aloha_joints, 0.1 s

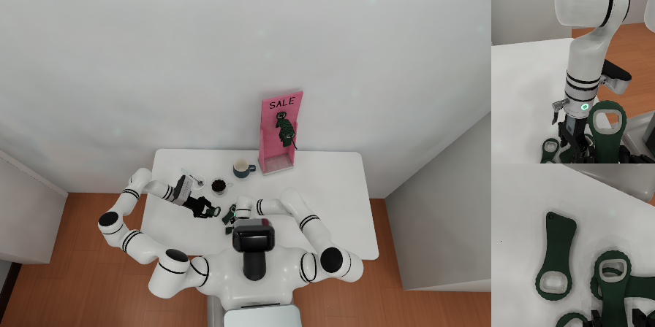R joints 84 123 -162 -52 67 53 -112, 289 59 33, 16 10 -98, -34 94 4, 43. L joints -37 -65 -47 -63 -136 79 -69, 272 173 233, -19 -72 -67, -97 25 -1, 29. Camera -107 21 1411, 46 0 -89, -3 -100 -1
[-0.654, -1.133, -0.816, -1.092, -2.376, 1.386, -1.212, 0.47, 1.459, 2.139, -2.820, -0.913, 1.172, 0.929, -1.960, 0.69]

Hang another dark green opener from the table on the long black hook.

[-0.654, -1.133, -0.816, -1.092, -2.376, 1.386, -1.213, 0.00, 1.443, 2.180, -2.825, -0.844, 1.175, 0.903, -1.994, 0.71]
